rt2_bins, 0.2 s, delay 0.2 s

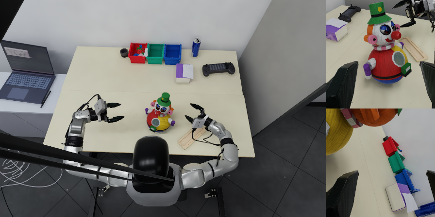R 349 -158 164, 62 78 -9, 51 -31 80, 70. L 290 176 271, 34 -90 -27, -94 -35 0, 64. Camera -110 -47 1058, 47 3 -88, 2 -100 -2

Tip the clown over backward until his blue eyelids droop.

0 127 127 128 128 128 128 42 128 128 128 128 128 128 60
